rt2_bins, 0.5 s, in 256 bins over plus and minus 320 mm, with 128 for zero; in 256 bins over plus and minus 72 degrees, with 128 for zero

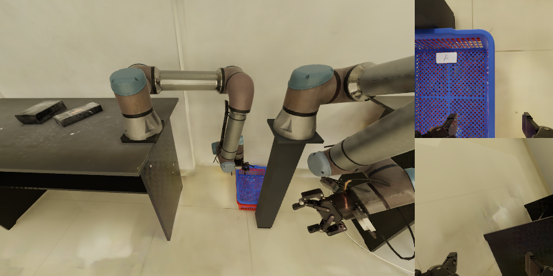R -269 -280 559, 1 77 -64, 45 57 69, 87. L 218 -151 225, -1 -10 -100, 6 99 -10, 84. Camera -566 1 1115, 80 5 -59, 4 -100 -3

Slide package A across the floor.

0 128 128 128 128 128 128 0 137 123 170 137 131 121 10
